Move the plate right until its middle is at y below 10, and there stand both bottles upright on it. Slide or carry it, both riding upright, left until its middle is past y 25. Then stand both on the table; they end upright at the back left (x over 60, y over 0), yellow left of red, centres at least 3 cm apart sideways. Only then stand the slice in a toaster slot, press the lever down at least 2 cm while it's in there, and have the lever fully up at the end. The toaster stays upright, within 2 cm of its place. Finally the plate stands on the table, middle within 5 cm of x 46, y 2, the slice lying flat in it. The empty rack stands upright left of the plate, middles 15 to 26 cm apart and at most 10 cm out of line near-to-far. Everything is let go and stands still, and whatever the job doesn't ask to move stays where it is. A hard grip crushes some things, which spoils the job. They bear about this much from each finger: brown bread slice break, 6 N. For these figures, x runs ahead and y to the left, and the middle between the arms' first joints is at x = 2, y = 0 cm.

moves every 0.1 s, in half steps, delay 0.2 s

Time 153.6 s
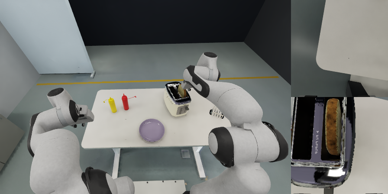C547 R579669426493599510596503529047e577607301 L396678360500600499598500518035e453604257

R469488571493508490500
R477488560495508489500
R483490552498508489500
R485492546498508489500
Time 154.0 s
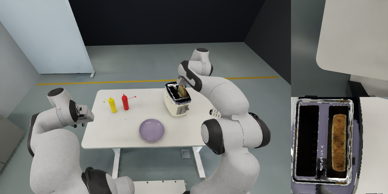C547 R574670434495600503596504529047e575612312 L396678360500600499598500518035e453604257

R484494543498508489500
R483494542498508489500
R481496543498508489500
R484496540498508489500
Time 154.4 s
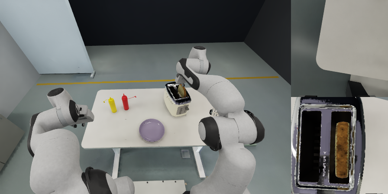C547 R572669437495600501596504529047e575615316 L396678360500600499598500518035e453604257

R489496536500508490500
R492496531503508490500
R495496528503508490500
R496496526503508490500
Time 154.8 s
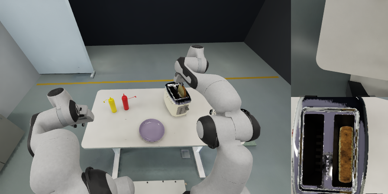C547 R570669438496600499596504529047e574617319 L396678360500600499598500518035e453604257

R496496526503508490500
R495496524503506492500
R496494519502504494500
R499492512
